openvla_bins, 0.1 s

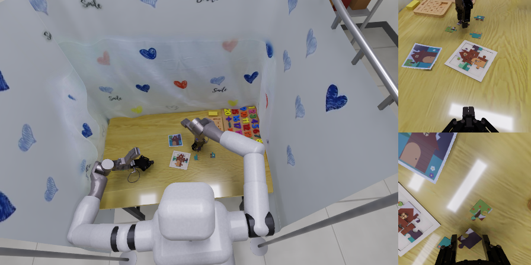R -4 90 1405, -2 46 89, 79 -54 30, 40. L -271 174 1336, 80 1 60, 35 81 -47, 0. Camera 1302, -2 -50 -87

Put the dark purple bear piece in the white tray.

113 136 125 130 131 134 124 128 128 128 128 128 128 0
